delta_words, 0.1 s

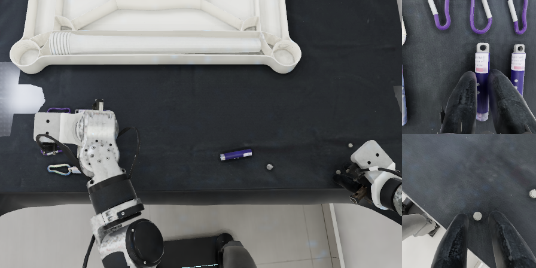R 296 701 114, -38 82 43, 76 0 65, 19. L -204 699 195, -35 91 23, 3 -23 97, 12. Camera 719, 3 96 26, 100 -3 0

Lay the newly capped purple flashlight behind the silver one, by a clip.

R right 0 tipaway 0 open 1 L down 5 away 1 tipaway 0 close 12
